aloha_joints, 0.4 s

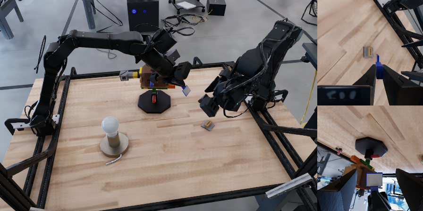R joints 38 92 75 -72 46 -106, -71 -163 190, 58 44 -68, -73 66 -20, 51. L joints 0 116 108 -38 3 -49, -15 -91 208, -6 -68 -73, -66 -52 54, 7. Camera -659 95 726, 72 -11 -69, -15 -99 0
[0.000, 2.033, 1.884, -0.660, 0.055, -0.855, 0.09, 0.661, 1.612, 1.300, -1.257, 0.802, -1.850, 0.64]

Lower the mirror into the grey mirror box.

[0.050, 1.914, 1.865, -0.833, 0.012, -0.743, 0.00, 0.661, 1.612, 1.301, -1.258, 0.802, -1.850, 0.65]
